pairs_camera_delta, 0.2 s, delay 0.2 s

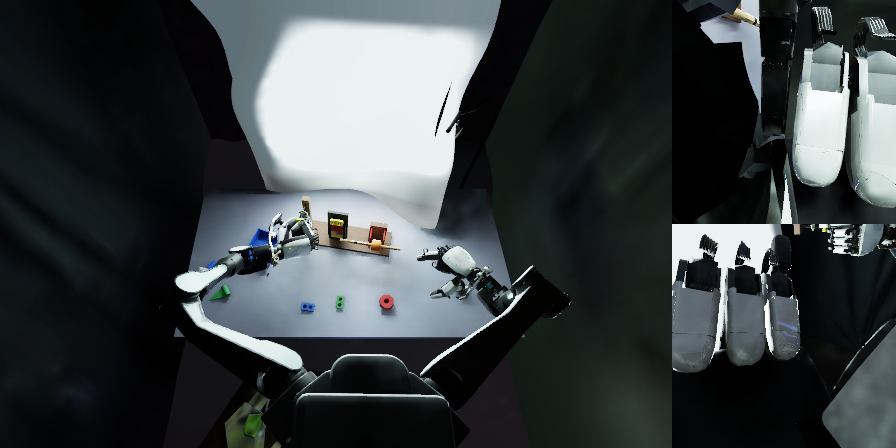R 288 161 1172, -93 32 19, 28 93 -23, 94, tips 37 138 74, 41 13 82, 22 79 11, 36 77 -2, 48 77 -19. L -115 -6 1222, 11 -52 85, 99 11 -6, 24, tips 20 -97 80, 21 -46 81, 16 -73 18, 32 -72 8, 49 -71 -4. Camera 1248, 0 -51 -86

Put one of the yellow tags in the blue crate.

L: position x=-4 y=+10 z=-15 rotation rx=-15.8 ry=-3.1 rz=+1.8 grip=-10 thumb thumb_x=+0 thumb_y=+0 thumb_z=+0 index index_x=+0 index_y=+1 index_z=+0
